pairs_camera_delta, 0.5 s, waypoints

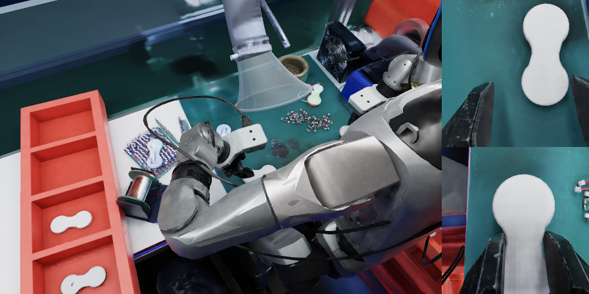R 330 -50 746, -33 66 68, -48 -74 48, 22. L 57 41 685, 56 29 78, 28 82 -51, 45. Camera 642, 0 -54 -84

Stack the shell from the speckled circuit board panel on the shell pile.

R: position x=-2 y=-3 z=-9 rotation rx=-0.5 ry=-0.3 rz=+1.8 grip=-22 | L: position x=-109 y=-31 z=+7 rotation rx=-4.1 ry=-16.3 rz=-19.6 grip=+1
